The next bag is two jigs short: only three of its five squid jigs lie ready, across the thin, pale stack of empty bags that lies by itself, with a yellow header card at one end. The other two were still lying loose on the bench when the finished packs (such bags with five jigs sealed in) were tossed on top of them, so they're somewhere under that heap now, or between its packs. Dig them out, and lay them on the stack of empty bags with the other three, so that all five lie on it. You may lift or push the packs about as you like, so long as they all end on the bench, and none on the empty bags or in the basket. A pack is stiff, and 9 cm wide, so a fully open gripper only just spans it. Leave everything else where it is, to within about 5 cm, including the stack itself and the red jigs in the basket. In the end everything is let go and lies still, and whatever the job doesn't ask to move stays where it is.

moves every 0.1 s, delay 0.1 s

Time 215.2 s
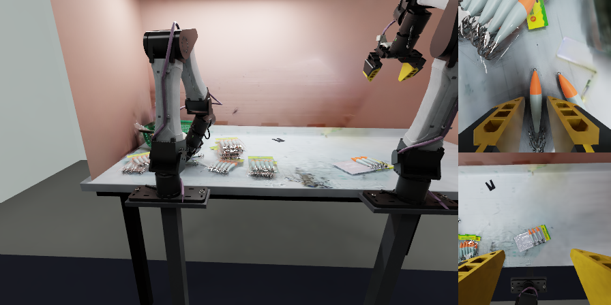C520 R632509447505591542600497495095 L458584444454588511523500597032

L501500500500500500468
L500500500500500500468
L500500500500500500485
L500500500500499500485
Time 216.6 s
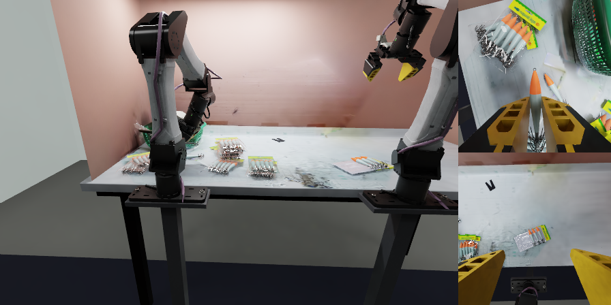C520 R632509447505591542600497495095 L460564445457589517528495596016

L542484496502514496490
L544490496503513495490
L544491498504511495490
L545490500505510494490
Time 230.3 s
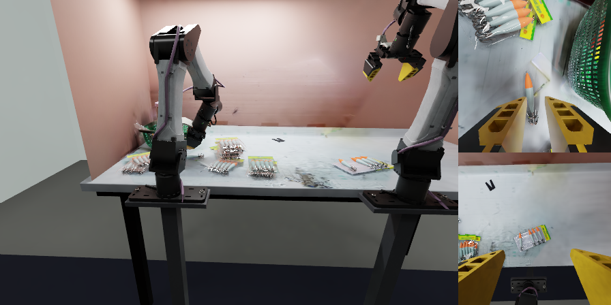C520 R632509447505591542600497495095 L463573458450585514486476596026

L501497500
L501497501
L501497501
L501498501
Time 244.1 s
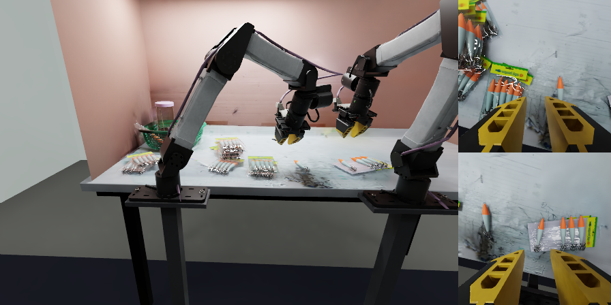C520 R606557440496598519597499524037 L548562440489588546598501521027

R469518505502507500500 L466492504
R469517506502507500500 L466493504
R468518505502507499500 L466494503
R468518505502506499500 L466495503
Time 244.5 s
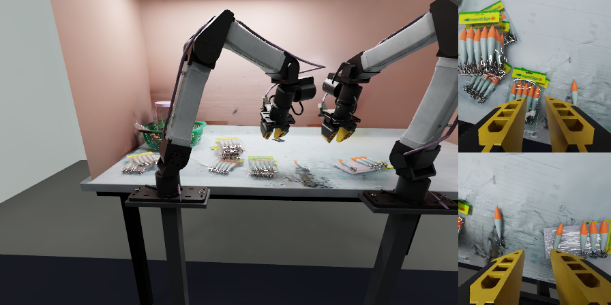C520 R594562440496598519597499524037 L536557440490588547598500521027

R468517505503506499500 L466495502
R468516507503506500500 L466495502
R470513508504506500500 L468496501499503500500
R473510510504506500500 L473498501498503500500
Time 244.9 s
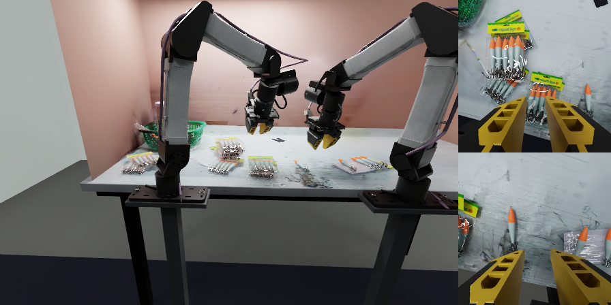C520 R582569439498599517597498524037 L522552440489587548598500522027

R477506512505506501500 L479500501498503500500
R485501512505505501500 L489504501497503500500
R488501510505504501500 L491506499497503500500
R489501509504504500500 L493507499496503500500
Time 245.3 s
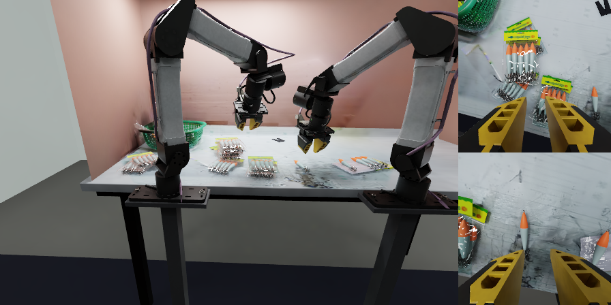C520 R575571440498598518598498522037 L515549441490587549598499522027

R489502508504503500500 L492506499496503500500
R490503508503503500500 L493505500497503500500
R492502507504503500500 L494506499497503500500
R491502508504502500500 L494507498496503500500
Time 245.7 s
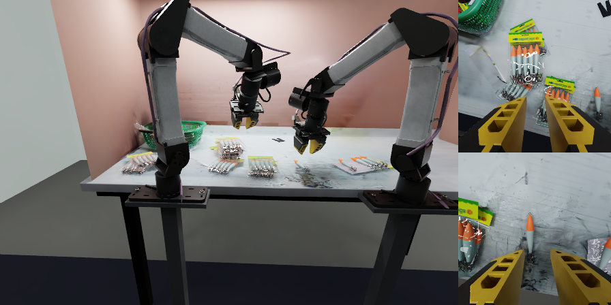C520 R572573440498598518598498521037 L511548441490587549598499521027

R491501507504502500500 L494507499496502500500
R492501508503502500500 L495507499496502500500
R495500508503502500500 L498508498496502500500
R498499507503502500500 L500509498496503500500
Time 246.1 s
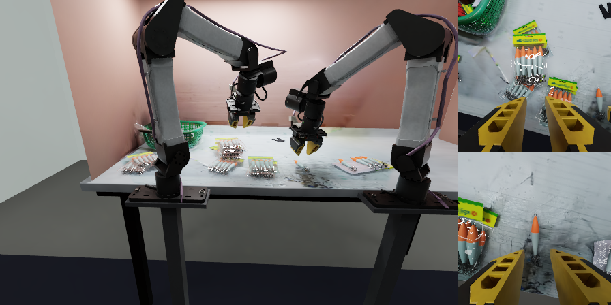C520 R569573440498598518598499521037 L509547441490587549598499521027

R499499506503502499500 L501510498496503501500
R500499506503502499500 L501510498496502501500
R500499506503502499500 L502509498496502500500
R501500506503502499500 L502509498496502500500
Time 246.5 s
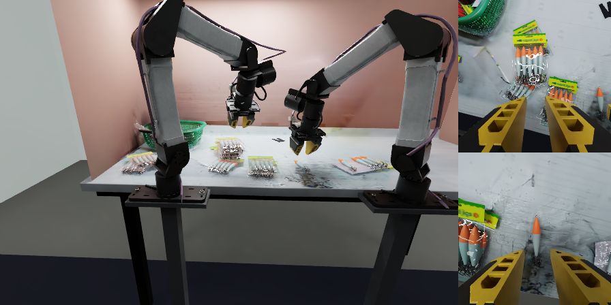C520 R569573441498598519598498520037 L509548441491587549598499521027

R500500505 L501508499497502500500
R500500504 L502507500
R500500502 L503504501
L503503501
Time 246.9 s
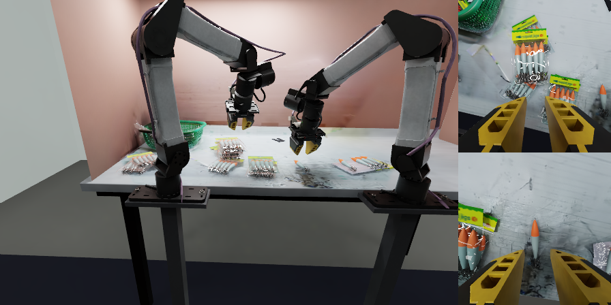C520 R569573442499598521598497519037 L508549440491588546598500519027

L502502501
L501502501
hold
hold
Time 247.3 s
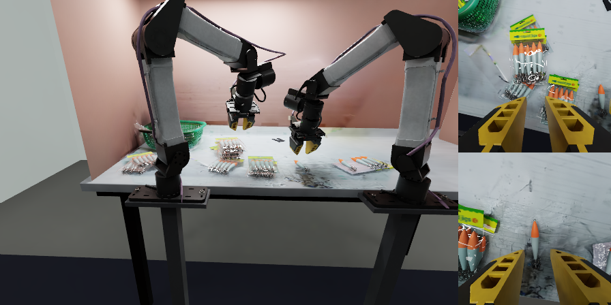C520 R569573442499598521598497518037 L509549440492588546598499519027

hold
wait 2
R499508499
R498516499
R499517498
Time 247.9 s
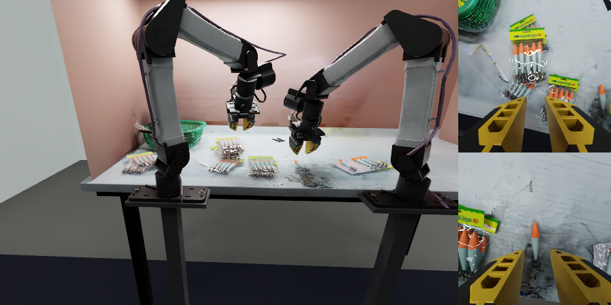C520 R568574443498598522598497519037 L509550440492588546598499519027

R501520496
R502519497
R501518498
R501516497
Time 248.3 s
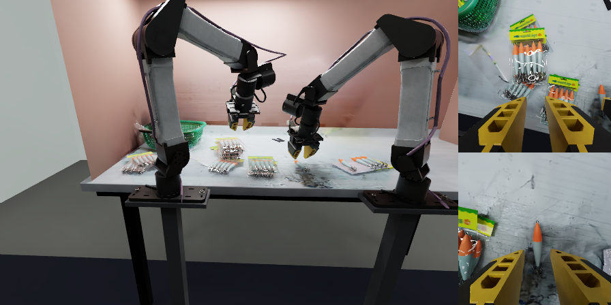C520 R568579443498598522598497519037 L509550440492588546598499519027

R501514497
R502513497
R503514497
R503514497
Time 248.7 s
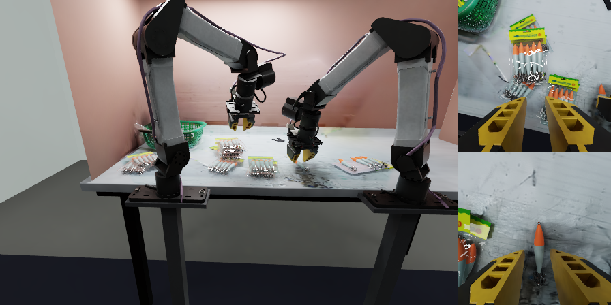C520 R567581443498597522598498519037 L509550440492588546598499519027

R503514497
R503511497
R504508496
R504506496
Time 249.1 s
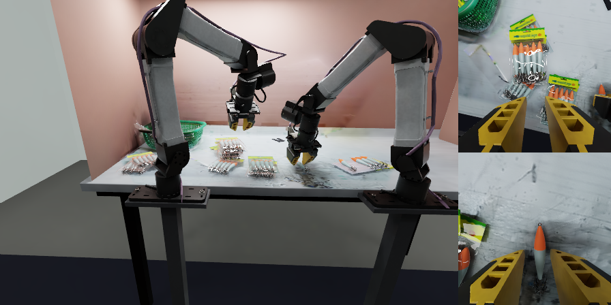C520 R567584443498597522598498519037 L509550440492588546598499519027

R504505496
R504506496
R505506495
R504505496
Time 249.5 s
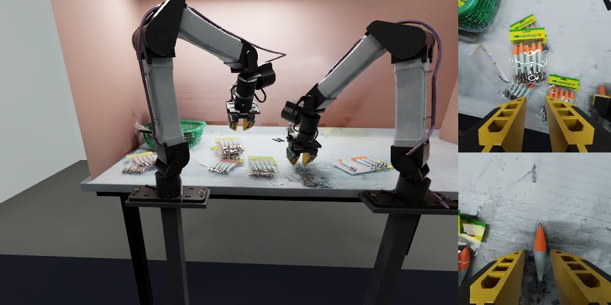C520 R567584443498597522598498519037 L509550440492588546598499519027

R503503497
hold
hold
hold
R501500500500501500463
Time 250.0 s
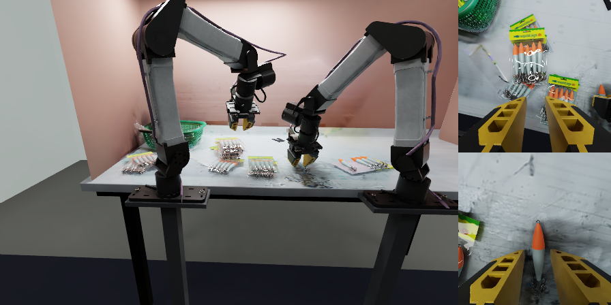C520 R568585442499598521598497519037 L509550440492588546598499519027

R501500500500501500463
R501500500500501500485
R500500500500500500486
R500500500500500500486
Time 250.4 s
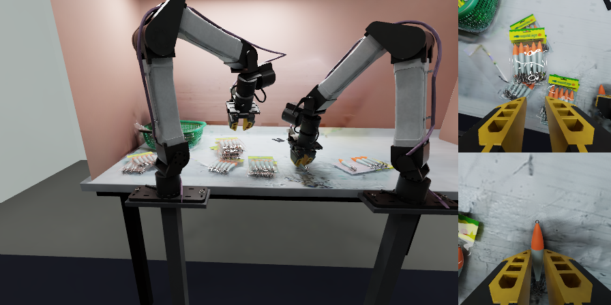C520 R568585442499598521598497518016 L509550440492588546598499519027

R500487500
R501473500
R509464500
R515456503
R525462503
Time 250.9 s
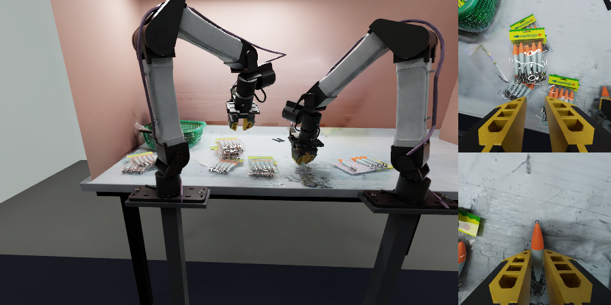C520 R569581441500598520598496518016 L509550440492588546598499519027

R534474503
R539485501
R540492496498497500490
R539493496499496501490
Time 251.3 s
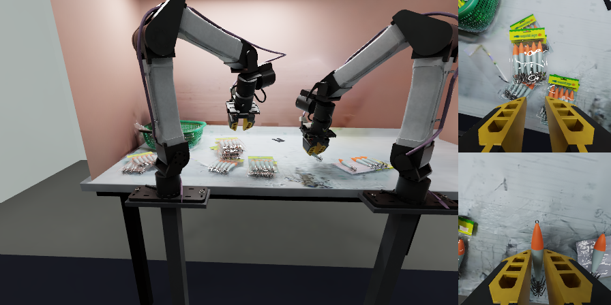C520 R583575443501598521599496513016 L509550440492588546598500519027

R536491498500495502490
R536491499501494503490
R535491500501494503490
R534492499501494502490
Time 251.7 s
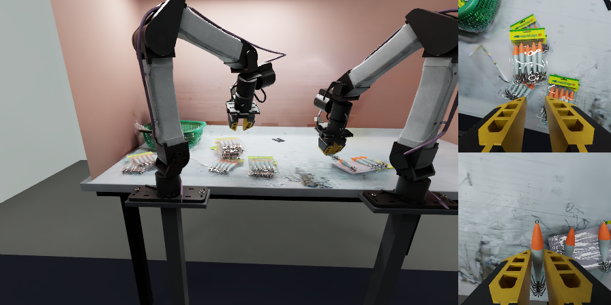C520 R595575443502598520599496511016 L509550440492588546598500519027

R533492500501493502490
R533492499501493502490
R534493499501493503490
R520493499501493503490
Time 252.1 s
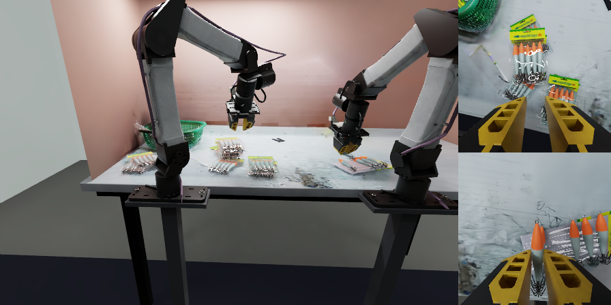C520 R609574443502598520599495510016 L509550440492588546598500519027

R514500499501492503490
R509506499502492503490
R510509500502494503490
R507510503503495502490
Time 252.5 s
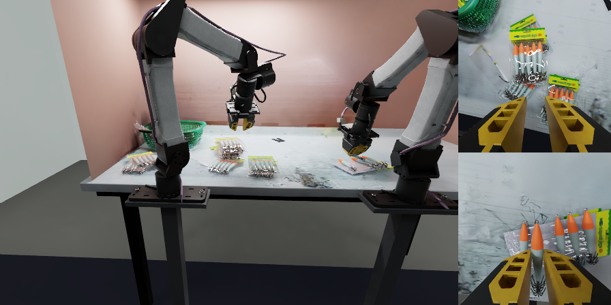C520 R616576442502598518599496512016 L509550440492588546598500519027

R500509506503495503490
R496509506503495503490
R496508506503496503490
R496507506503497503490
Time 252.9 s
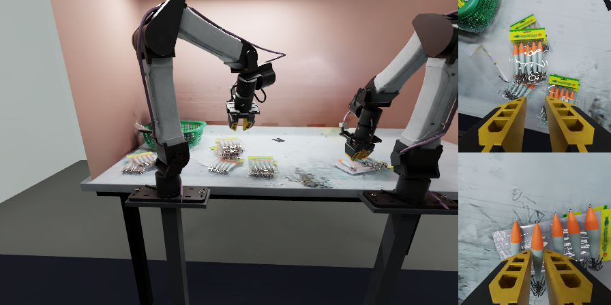C520 R618580442501598518599496514016 L509550440492588546598500519027

R496506506503497503490
R497506506503498503490
R497505505503498503490
R497502505503498503490
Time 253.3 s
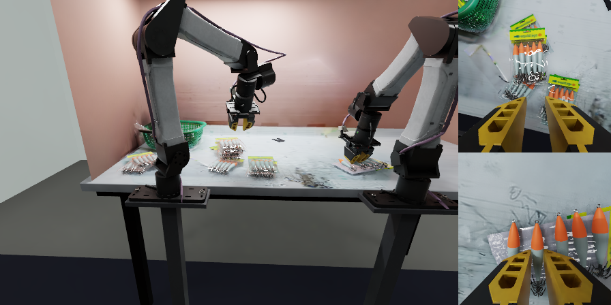C520 R618583442501598519599496515016 L509550440492588546598500519027

R496500505502498503490
R496498505502497503490
R496498504502497503490
R496497504502497503490
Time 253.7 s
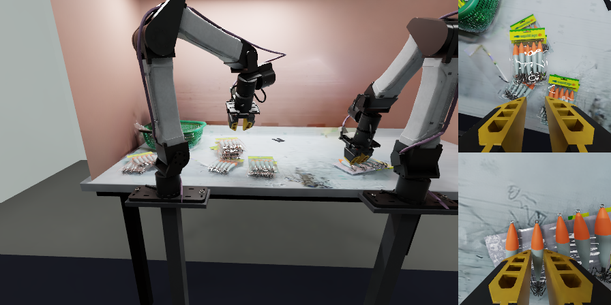C520 R618584442501598519599496515016 L509550440491588546598500519027

R496497504502498503490
R497498503502498502490
R498498503
R499498502
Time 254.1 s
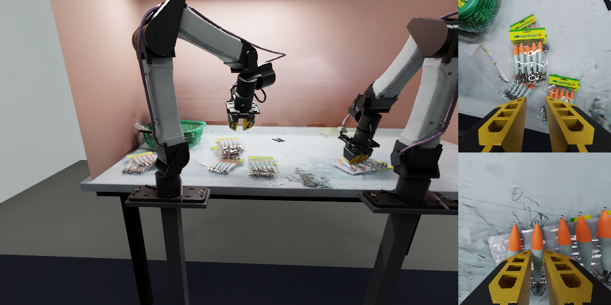C520 R617584443499598520599498516016 L509550440491588546598500519027

R500498501
hold
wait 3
R501498501500500500514
R501498501500500500508
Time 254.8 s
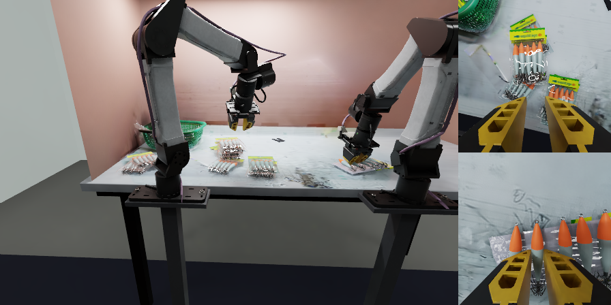C520 R617584443498598521599498517016 L509550440491588546598500519027

R501495501500500500506
R500492501
R500485501
R500480501
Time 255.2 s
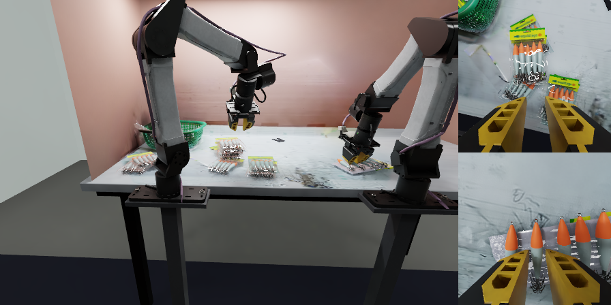C520 R617583443498598521599498517024 L509550440491588546598500519027

R500470501
R500463499
R502458496
R504457492
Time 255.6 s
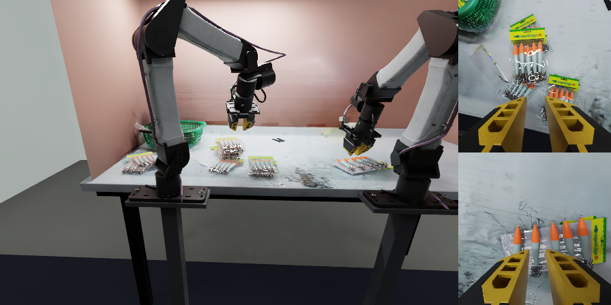C520 R617571445498597525599497517024 L509550440491588546598500519027

R507459487496500500500
R509461484495500500500
R510462483494500500500
R510461484494499501500
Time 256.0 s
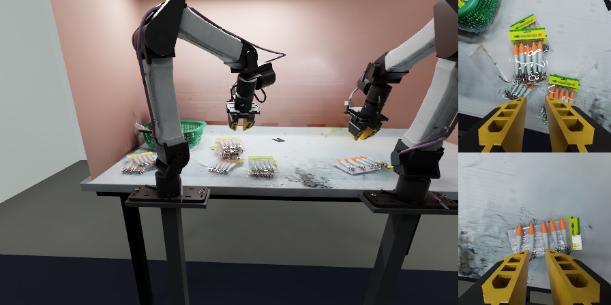C520 R620559445499597525599497515024 L509550440491588546598500519027

R505475486495499501500
R501488488495498501500
R498499489495498501500
R498500493496499501500
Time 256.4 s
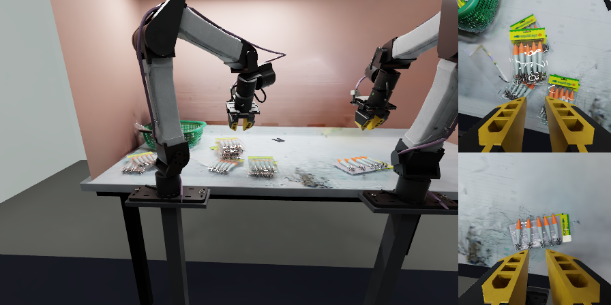C520 R622551442499597523599497516024 L509550440491588546598500519027

R499500496
R499499498
hold
hold
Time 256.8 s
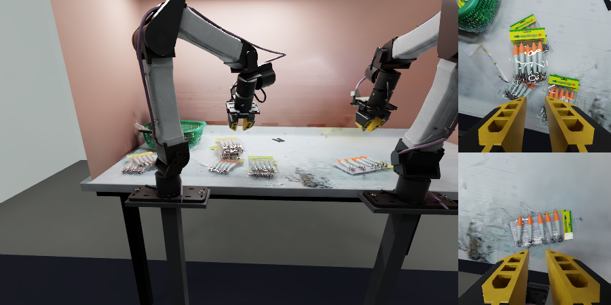C520 R622551441498598521599498516024 L509550440491588546598500519027

hold
hold
hold
hold
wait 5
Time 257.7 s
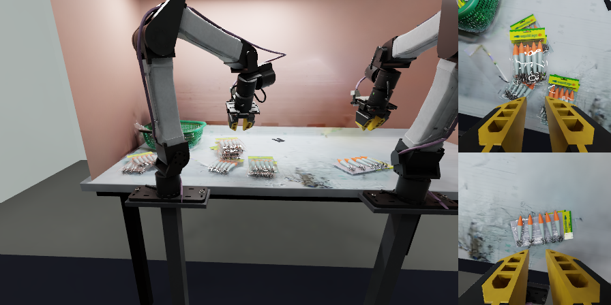C520 R622551441498598521599498516024 L509550440491588546598500519027

hold
hold
hold
hold
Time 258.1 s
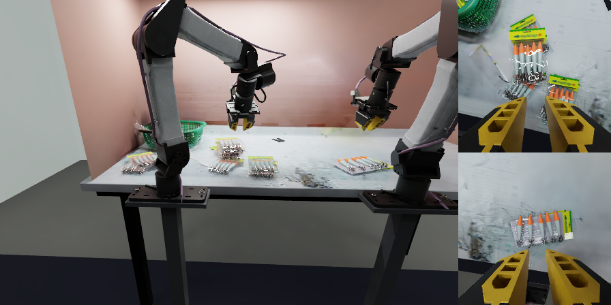C520 R622551441498598521599498516024 L509550440491588546598500519027

hold
hold
hold
hold
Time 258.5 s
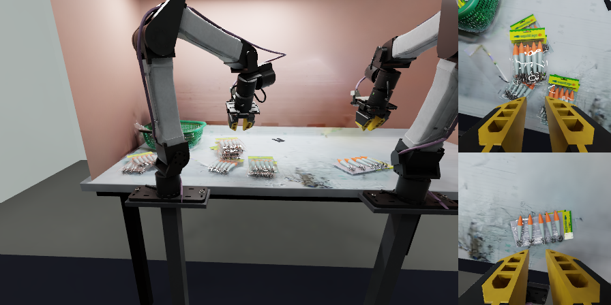C520 R622551441498598521599498516024 L509550440491588546598500519027

done
